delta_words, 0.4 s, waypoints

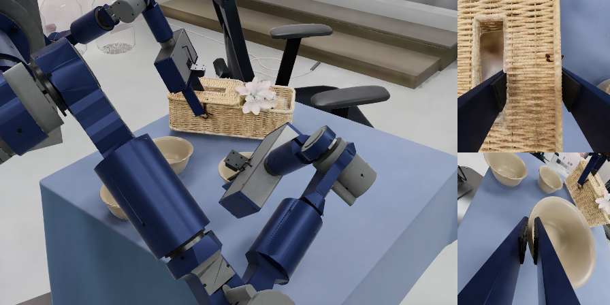R 7 592 832, -37 68 63, 54 -39 74, 7. L -71 627 1233, 40 92 4, -13 10 -99, 50. Camera 715, 0 53 85, 100 0 0

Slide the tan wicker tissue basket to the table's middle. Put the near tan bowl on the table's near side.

R right 21 up 16 away 5 cw 2 close 7 L right 5 up 1 near 6 ccw 2 close 41
